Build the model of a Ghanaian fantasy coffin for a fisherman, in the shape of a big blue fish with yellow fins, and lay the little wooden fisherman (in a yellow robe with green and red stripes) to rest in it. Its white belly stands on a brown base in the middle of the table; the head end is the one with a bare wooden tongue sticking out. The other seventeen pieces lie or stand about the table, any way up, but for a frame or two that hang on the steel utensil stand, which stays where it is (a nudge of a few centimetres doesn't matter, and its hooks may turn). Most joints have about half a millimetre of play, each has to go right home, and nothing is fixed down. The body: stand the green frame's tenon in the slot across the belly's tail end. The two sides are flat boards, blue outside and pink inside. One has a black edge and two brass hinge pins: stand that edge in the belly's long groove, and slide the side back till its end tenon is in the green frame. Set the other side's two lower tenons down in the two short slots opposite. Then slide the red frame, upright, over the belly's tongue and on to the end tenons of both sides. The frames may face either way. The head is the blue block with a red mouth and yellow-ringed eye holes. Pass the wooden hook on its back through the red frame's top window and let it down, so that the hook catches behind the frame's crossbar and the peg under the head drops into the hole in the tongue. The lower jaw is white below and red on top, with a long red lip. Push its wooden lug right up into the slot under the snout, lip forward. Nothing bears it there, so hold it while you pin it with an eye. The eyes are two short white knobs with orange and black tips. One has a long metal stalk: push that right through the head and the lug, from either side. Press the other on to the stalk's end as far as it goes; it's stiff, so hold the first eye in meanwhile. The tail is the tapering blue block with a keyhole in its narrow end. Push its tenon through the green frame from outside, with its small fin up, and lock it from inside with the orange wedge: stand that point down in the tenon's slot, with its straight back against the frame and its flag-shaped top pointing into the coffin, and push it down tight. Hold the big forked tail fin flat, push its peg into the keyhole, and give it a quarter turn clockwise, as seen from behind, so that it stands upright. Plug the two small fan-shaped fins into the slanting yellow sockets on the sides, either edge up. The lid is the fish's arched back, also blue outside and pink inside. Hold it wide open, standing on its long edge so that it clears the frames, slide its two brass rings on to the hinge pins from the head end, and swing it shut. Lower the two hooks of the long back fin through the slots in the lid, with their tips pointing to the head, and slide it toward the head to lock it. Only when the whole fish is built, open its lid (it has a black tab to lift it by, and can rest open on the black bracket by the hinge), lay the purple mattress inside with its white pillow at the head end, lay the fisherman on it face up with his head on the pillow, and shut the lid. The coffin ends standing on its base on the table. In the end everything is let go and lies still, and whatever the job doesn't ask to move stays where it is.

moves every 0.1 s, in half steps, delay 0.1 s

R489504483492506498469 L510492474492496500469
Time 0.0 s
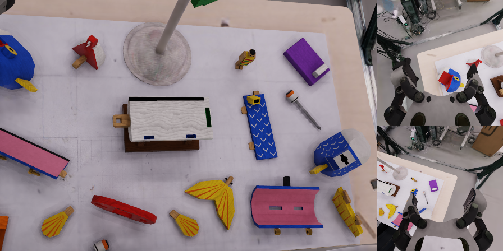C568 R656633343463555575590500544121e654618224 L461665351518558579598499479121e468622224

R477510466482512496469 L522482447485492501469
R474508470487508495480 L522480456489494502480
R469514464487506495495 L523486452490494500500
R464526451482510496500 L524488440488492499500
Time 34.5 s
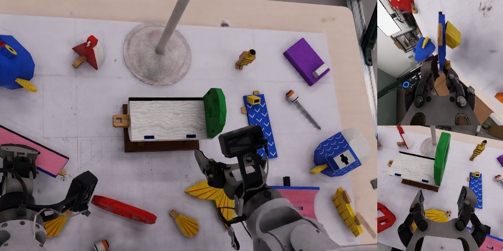C568 R568693302472555579594497535089e634624199 L479700294489554583481581444007e446609204

L515466516504524511494
L522460519505530513494
L524458520505532515494
L528456521507534516494
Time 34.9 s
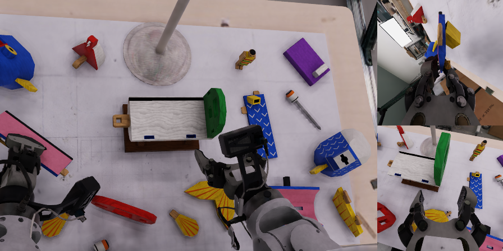C568 R568693302472555579594497535089e634624199 L482694297499552585463579451007e441605205

L530456523507536516494
L532460523504534517494
L534460524504534517494
L538460523507534516494
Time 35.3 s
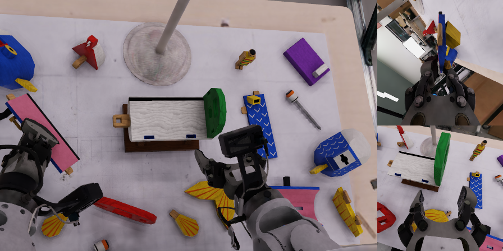C568 R568693302472555579594497535089e634624199 L488686301514551585443574465007e436600209

L536462524507534516494
L538464523505536515494e481470539
L538464525506536518494e482470545
L538466525506536518494
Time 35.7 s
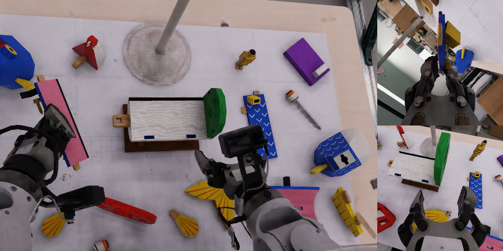C568 R568693302472555579594497535089e634624199 L496679305530550581428567485007e433595215

L540468523507534516494
L540470523507534516494
L542474522504534517494e492472554
L542474524506534518494e493458576
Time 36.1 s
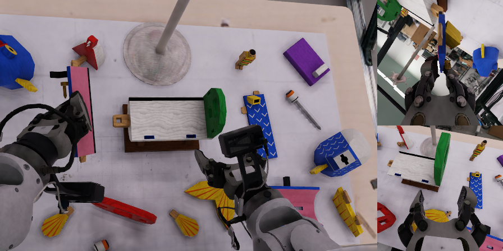C568 R568693302472555579594497535089e634624199 L504674309543552574419558506007e431591222

L542474524506536518494
L542478522506536518494
L544480522506536518494
L542482522506536518494
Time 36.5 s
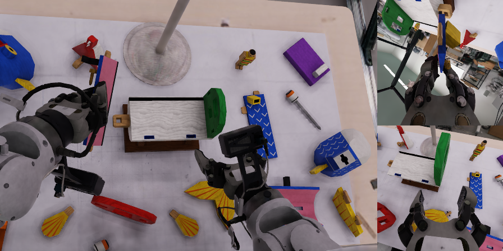C568 R568693302472555579594497535089e634624199 L513671313553556564416546529007e431583237

L542484522506536518494
L543488520506536518494
L541492517506536518494
L539494517506536520494
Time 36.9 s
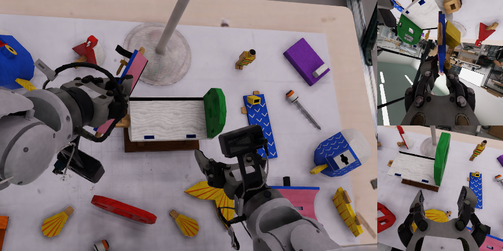C568 R568693302472555579594497535089e634624199 L520669316559561553420536548007e435575251

L537498516506536520494
L537498516506536518494
L534504514504536517494
L534506514504536519494
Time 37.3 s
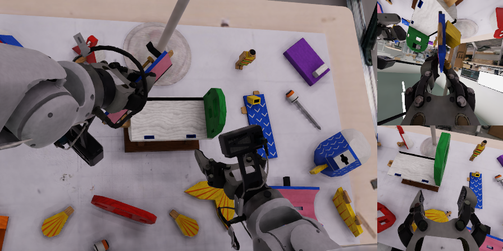C568 R568693302472555579594497535089e634624199 L529669319563568538433523571007e447565266

L532510511506534520494e578460556
L532512511506536518494e583462551
L529516508506536520494
L526518510506534520494
